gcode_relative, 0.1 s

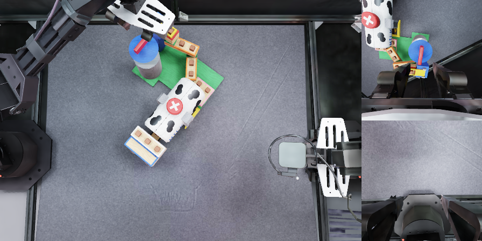R -1 -305 202, 1 3 -100, 100 -2 1, 53. L 268 86 269, 1 4 -100, 49 87 4, 45. Camera 2 -9 844, 12 0 -99, 0 -100 0

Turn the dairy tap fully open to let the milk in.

T1 G91 G1 X-0.4 Y0.0 Z0.0 A0.0 B0.0 C-0.2 S54.0
T2 G91 G1 X-0.4 Y0.1 Z1.9 A0.0 B0.0 C-0.2 S44.8
